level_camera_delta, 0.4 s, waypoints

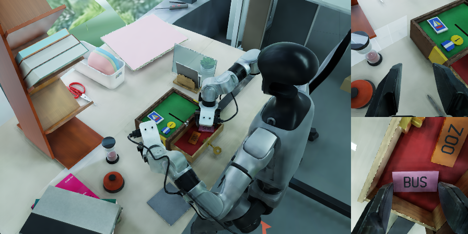R 117 971 789, -2 99 -17, -99 0 16, 55. L -85 862 636, -26 57 78, 95 -1 32, 37. Camera 1012, 0 76 65, 100 0 0

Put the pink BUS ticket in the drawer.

R501501500500500500515 L526516489492518517496
